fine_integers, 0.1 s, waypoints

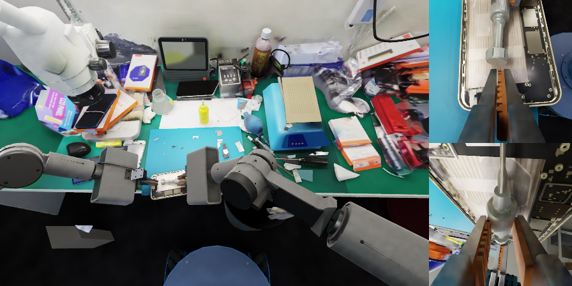R 450 111 27, 11 65 -75, -98 -7 -21, 15. L 443 195 25, 8 -64 -77, -99 -12 0, 0. Camera 280 -1 575, 48 3 -88, 2 -100 -2
44984,11111,2655,-18774,16162,4792,1473,44288,19523,2542,19414,-17114,7035,0

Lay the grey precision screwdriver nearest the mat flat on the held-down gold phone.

44703,11337,3043,-18797,16148,4838,0,44283,19328,2238,19472,-17197,7052,0
